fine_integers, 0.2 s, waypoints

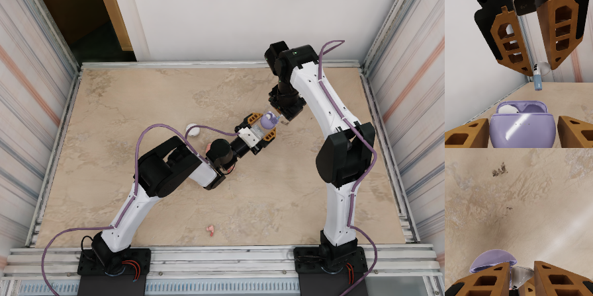R 390 -191 183, 11 -10 -99, -77 -64 -2, 16. L 382 -139 143, 63 -75 21, -70 -66 -26, 49. Camera -167 -7 962, 49 0 -87, -1 -100 -1
39027,-19147,18313,27936,-13113,2243,1553,38197,-13894,14335,14492,-9357,20457,4888

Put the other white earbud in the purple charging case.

39399,-18537,17924,28049,-13228,2563,1117,38207,-13907,14362,14592,-9411,20433,541
